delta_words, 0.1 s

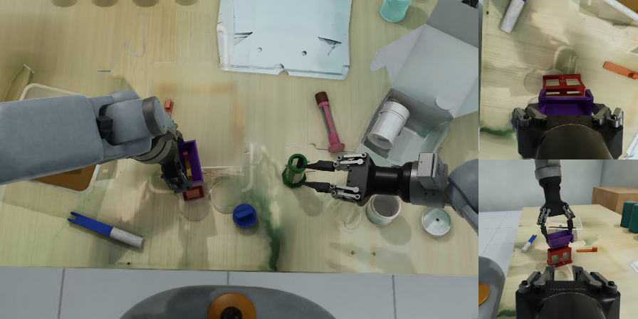R 122 1090 339, -91 38 19, 20 0 98, 29. L -101 1149 378, 23 97 11, -20 -7 98, 84. Camera 1251, 0 95 32, 100 0 0

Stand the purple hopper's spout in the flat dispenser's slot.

R right 0 tipaway 0 open 1 L left 2 down 1 away 1 tipaway 0 close 41
